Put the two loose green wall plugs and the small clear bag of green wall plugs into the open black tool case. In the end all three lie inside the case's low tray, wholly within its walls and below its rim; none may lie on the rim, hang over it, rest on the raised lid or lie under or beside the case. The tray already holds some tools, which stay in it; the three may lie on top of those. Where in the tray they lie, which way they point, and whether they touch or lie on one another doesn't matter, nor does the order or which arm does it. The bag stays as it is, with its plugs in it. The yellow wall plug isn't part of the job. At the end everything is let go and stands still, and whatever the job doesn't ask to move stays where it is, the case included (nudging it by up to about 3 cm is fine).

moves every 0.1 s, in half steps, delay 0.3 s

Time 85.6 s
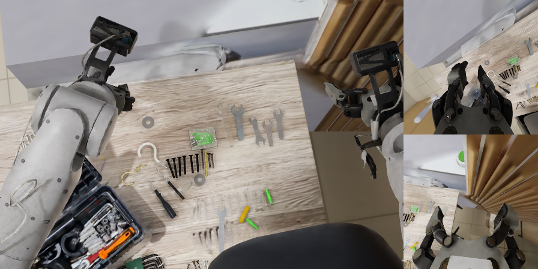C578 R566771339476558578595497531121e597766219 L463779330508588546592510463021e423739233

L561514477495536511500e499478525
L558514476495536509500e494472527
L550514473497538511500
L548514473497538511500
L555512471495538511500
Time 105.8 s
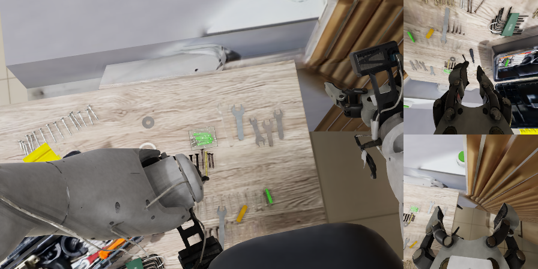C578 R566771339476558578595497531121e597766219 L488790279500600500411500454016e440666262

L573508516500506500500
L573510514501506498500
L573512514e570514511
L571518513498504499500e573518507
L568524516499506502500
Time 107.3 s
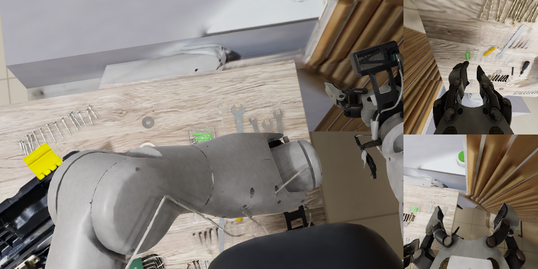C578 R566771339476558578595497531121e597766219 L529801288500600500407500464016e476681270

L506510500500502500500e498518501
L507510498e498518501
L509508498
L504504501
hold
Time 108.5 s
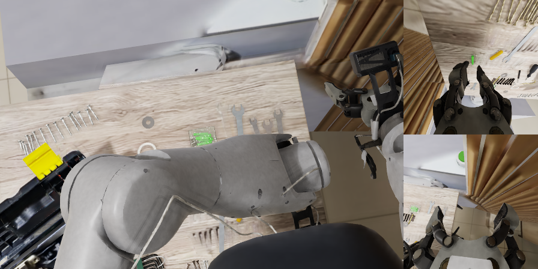C578 R566771339476558578595497531121e597766219 L532804289500600500406500465016e478686270

L499510502498502499500
L498514499
L498510501
L500508500
L502510501
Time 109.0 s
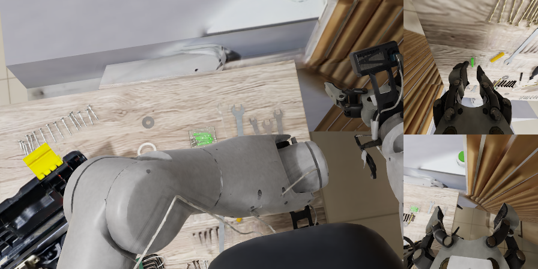C578 R566771339476558578595497531121e597766219 L532807289500600500406500466016e479688270

L500514500e493520502
L500510500e491518502
L500508500
L499510502
L498512501
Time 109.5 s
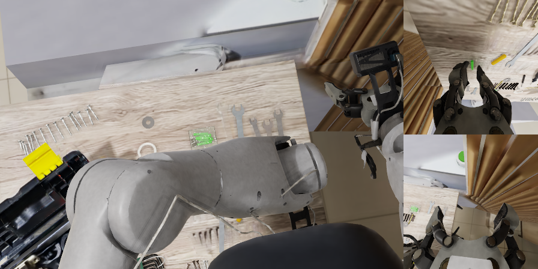C578 R566771339476558578595497531121e597766219 L532810289500600500406500466016e479691270

L498508501
L500508500
L500510500
L500510500
L500510500
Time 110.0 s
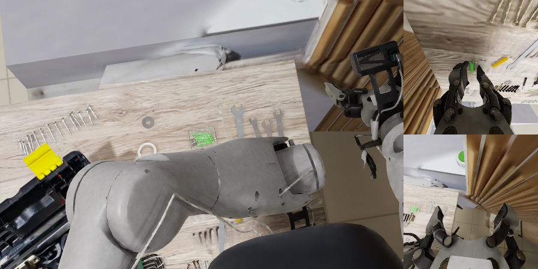C578 R566771339476558578595497531121e597766219 L531812289500600499406500466016e478693270

L500500500
L500500500500500500505
L500500500500500500505
hold
L500502500500500500481
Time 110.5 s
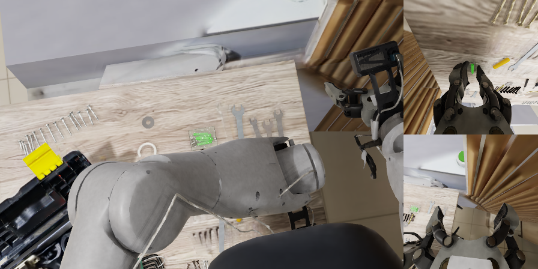C578 R566771339476558578595497531121e597766219 L532813289500600499406500466016e479694270

L500502500500500500481
L500500500500500500490
hold
hold
hold
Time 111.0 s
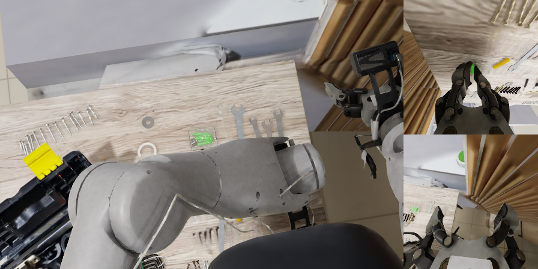C578 R566771339476558578595497531121e597766219 L532813289500600499406500466003e479694270

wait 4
L500486500
L500470500
L488446498
L475432494
L482454499
L493484502
hold
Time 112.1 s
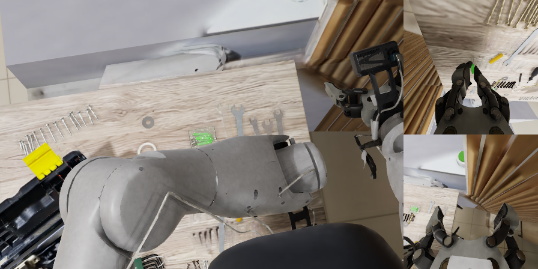C578 R566771339476558578595497531121e597766219 L530806288500600499406500466003e477689270

hold
L480490496
L464480493
L448470491
L441464488
L445468490e467446490
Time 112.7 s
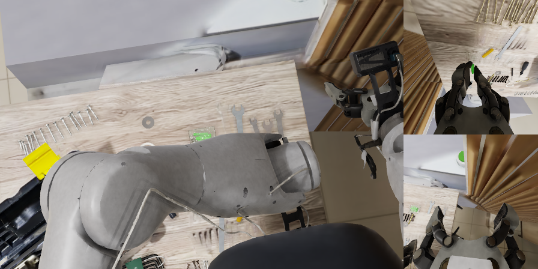C578 R566771339476558578595497531121e597766219 L526801287500600499406500466003e472682270

L444472491e472444487
L435472489
L429472487
L429476485
L429480485
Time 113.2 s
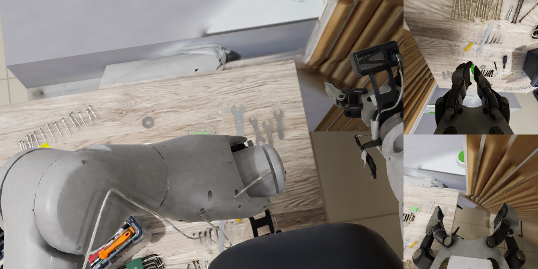C578 R566771339476558578595497531121e597766219 L513793284500600499406500466003e463671269

L427482484e459460477
L427486484e461464476
L425490486
L426492484
L426494482
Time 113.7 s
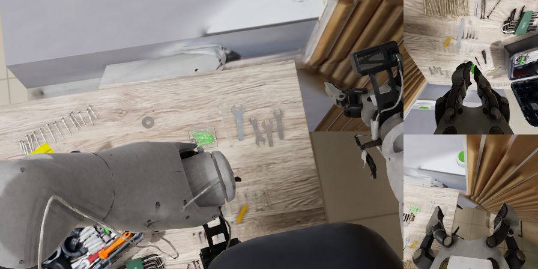C578 R566771339476558578595497531121e597766219 L496788280501600499406500466003e450662264

L426498484
L427500484
L428500482
L426500482
L426500482e448492463
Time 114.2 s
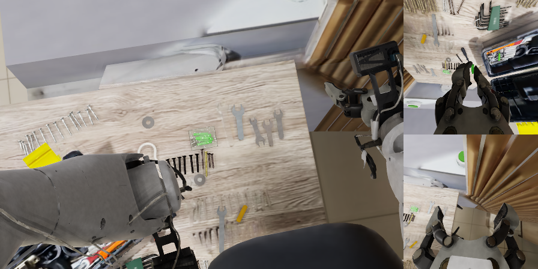C578 R566771339476558578595497531121e597766219 L477787276500600499406500466003e439657257

L434520484e456510478
L446536486
L454540486
L469528493
L486528498
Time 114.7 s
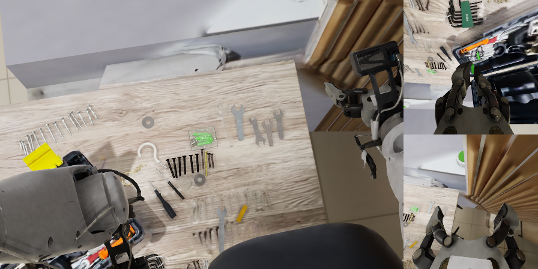C578 R566771339476558578595497531121e597766219 L460789272500600500406500466003e429656251

L496530501
L498530499
L498524499
L499518502
L499516502
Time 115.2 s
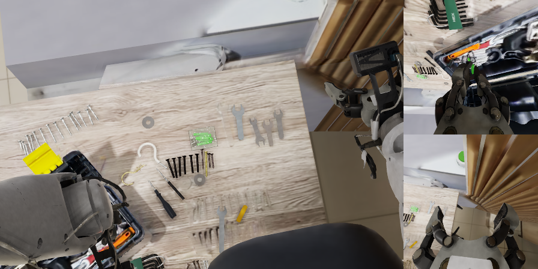C578 R566771339476558578595497531121e597766219 L455797271500600499406500466003e426662253

L501514502
L501514502
L501512502
L499512502
L499508502502500501514
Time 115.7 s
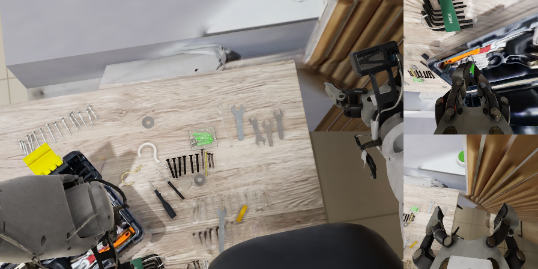C578 R566771339476558578595497531121e597766219 L455801271500600499406500465003e427665255

L501504502502500501513
L502500501500500500510
hold
hold
hold
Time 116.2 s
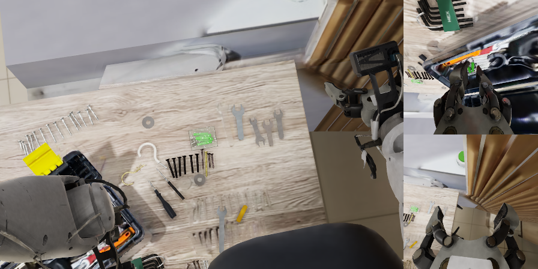C578 R566771339476558578595497531121e597766219 L455803271500600500406500465014e427667256

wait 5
L500482500
L500462500
L508436509502502499540
L514420517502502499540
L533444537502502501536
L546476554502504501517
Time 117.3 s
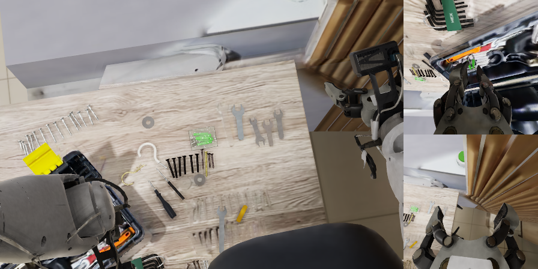C578 R566771339476558578595497531121e597766219 L455798271500600499406500466020e427663254

L551494553501506498507
L550502550
L549508552502504501500
L551510553502506501500
L551510551500506500500
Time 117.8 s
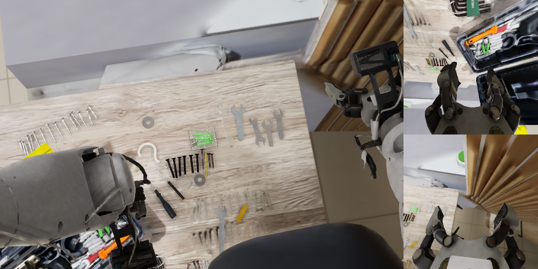C578 R566771339476558578595497531121e597766219 L465788281500600500405500469062e433657255

L551510551
L551510551500506500500
L551512551500506500500
L551514553502506501500e535536523
L550516550e533538522
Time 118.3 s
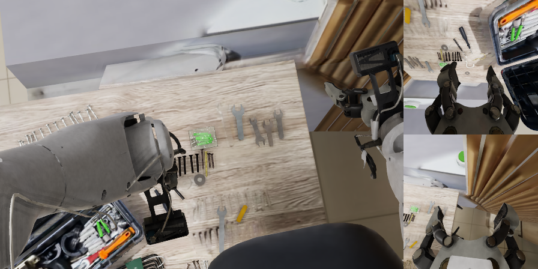C578 R566771339476558578595497531121e597766219 L477790293500600500404500472062e443663262

L550522549501504498500
L548526550
L543526544500504500500
L529518530
L521520521
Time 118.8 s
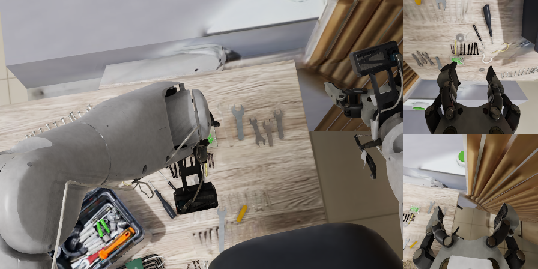C578 R566771339476558578595497531121e597766219 L490794306500600500403500477062e453671268

L517522520500502500500
L516524517
L512520516
L511516512
L508514509502502501500
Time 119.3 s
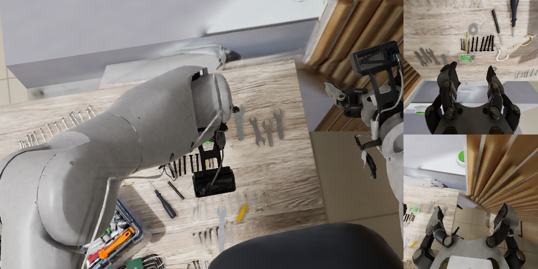C578 R566771339476558578595497531121e597766219 L497799313500600500402500479062e461679270

L506512508
L504510507
L504510507e498518501
L504510507e496520501
L506508506
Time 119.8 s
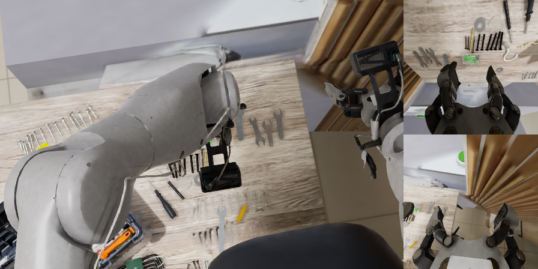C578 R566771339476558578595497531121e597766219 L499802315500600500402500479062e464683271

L501504504
hold
hold
hold
L498512499500504500500
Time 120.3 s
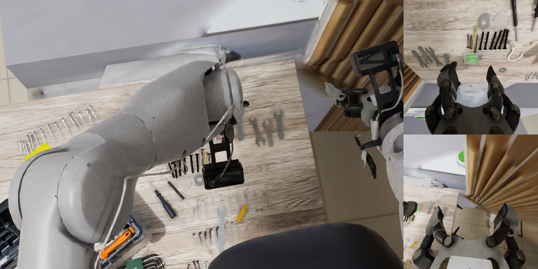C578 R566771339476558578595497531121e597766219 L500804317500600500402500480062e464687271

L498522499
L498532499498504499500
L498536499
L496530499500504500500
L498522499
L499514502
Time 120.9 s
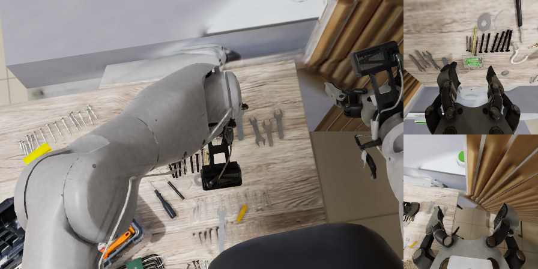C578 R566771339476558578595497531121e597766219 L500808317501600500402501482062e465690271

L500510500e492516500
L500504500500500500460e490512499
L500502500498498499460
L497500503500498500460
L498500501500500500460
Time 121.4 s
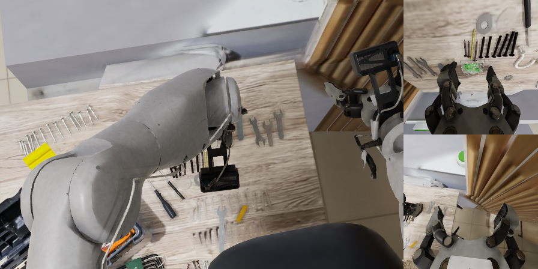C578 R566771339476558578595497531121e597766219 L500812316500600500401500484056e466694271

L498500499500500500460
L498500499500500500460
L498486499
L498470501
L489446497
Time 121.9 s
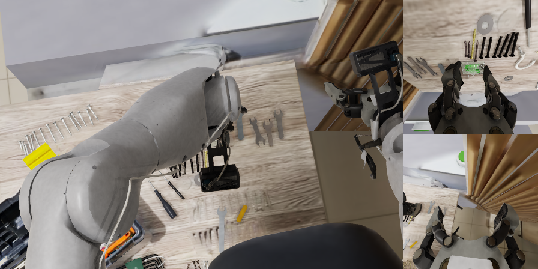C578 R566771339476558578595497531121e597766219 L500813316500600500401500484045e465694271

L481430486
L486452492
L496482501
hold
hold
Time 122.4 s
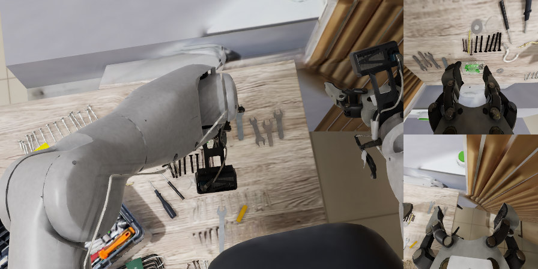C578 R566771339476558578595497531121e597766219 L498803315500600500401500484045e461685271

L487490488
L476480476500496500490
L460470465500494500490
L456466459500492500490
L460470465500494500490
L461472463501494498490
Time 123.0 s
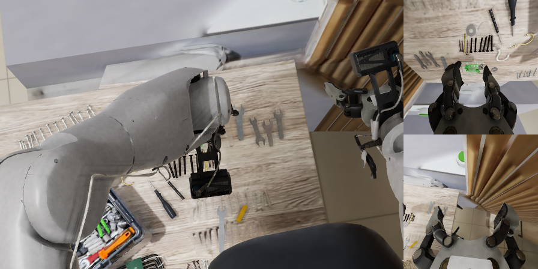C578 R566771339476558578595497531121e597766219 L495799311500600500402500482045e456680270

L455472457500492500490
L451472454500490500490
L452476452500490500490
L448480451500490500490e461460469
L448482451500490500490e466462469
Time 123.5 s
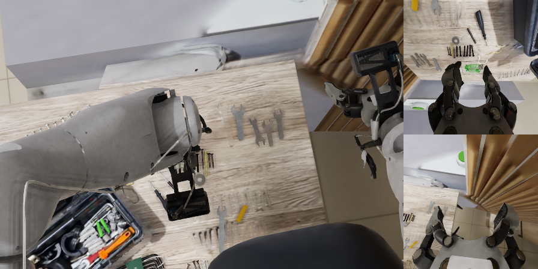C578 R566771339476558578595497531121e597766219 L484792301500600500403500476045e444671265

L446486452499490502490
L447490448500490500490
L449492449500490500490
L449494449498490499490
L449496449499490498490
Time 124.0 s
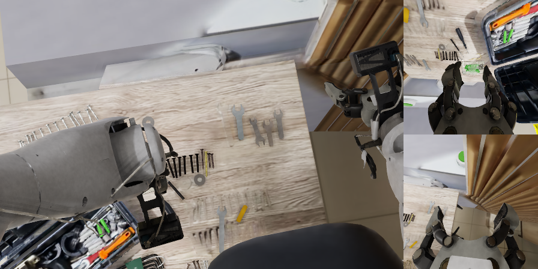C578 R566771339476558578595497531121e597766219 L472788289500600500405500468045e433663258

L448498451500490500490
L449500449500490500490
L449500449500490500490
L449500449500490500490
L455520455500490500490
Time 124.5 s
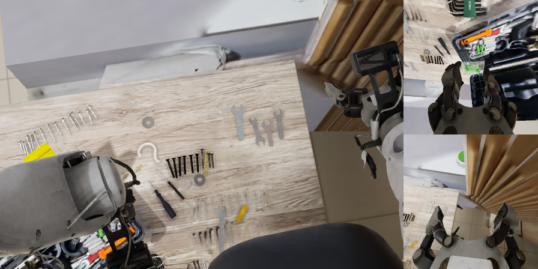C578 R566771339476558578595497531121e597766219 L459787276500600500408500460045e422660248

L462536461501492498490
L469538464498494499490
L481526473e492512500
L493526488
L497528495
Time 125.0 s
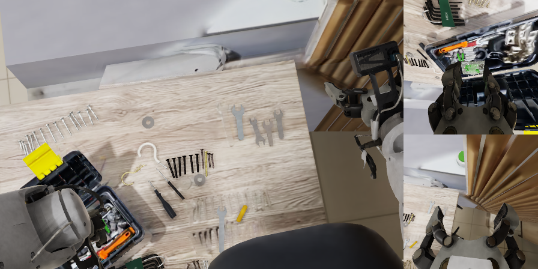C578 R566771339476558578595497531121e597766219 L448791266500600500411500454045e414661241

L496528499
L500522500
L500518500
L500514500
L499514502
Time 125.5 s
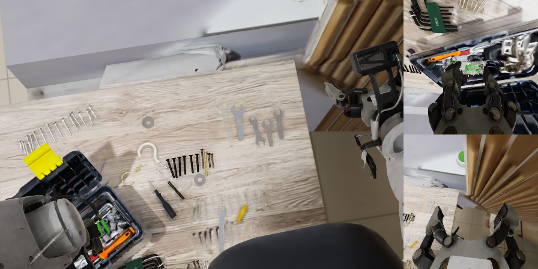C578 R566771339476558578595497531121e597766219 L446798263500600499412500453045e413665242

L499514502
L499512502
L499510502
L501506502502498499516
L501502502502498499516
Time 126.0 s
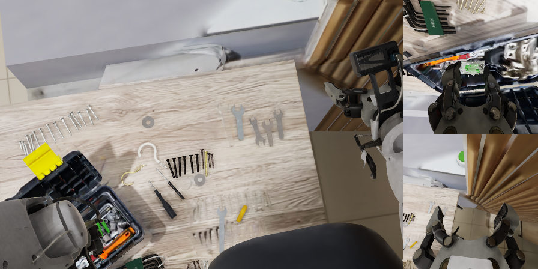C578 R566771339476558578595497531121e597766219 L446801263500600499412500453045e413668244

L500500500500500500514
hold
hold
hold
hold
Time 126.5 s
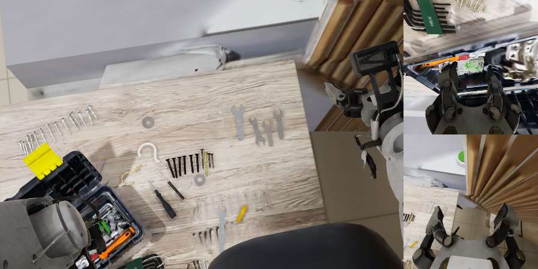C578 R566771339476558578595497531121e597766219 L446802263500600500412500452059e413669244

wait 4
L500484500
L500466500
L502440501
L502422499
L511412493
L515410486
L520426481
